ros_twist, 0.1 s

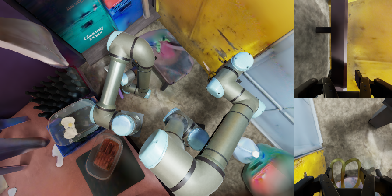R 352 -269 462, 1 0 -100, -61 79 0, 60. L 491 121 245, 70 -59 -40, 29 -27 92, 49. Camera 86 10 1391, 10 10 -99, 17 -98 -9

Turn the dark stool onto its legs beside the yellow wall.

right_twist: {linear: {x: 0.000, y: 0.000, z: 0.000}, angular: {x: 0.00, y: 0.00, z: 0.00}}
right_gripper: {position: 0.051}
left_twist: {linear: {x: -0.018, y: 0.015, z: -0.026}, angular: {x: 0.00, y: 0.00, z: 0.00}}
left_gripper: {position: 0.049}
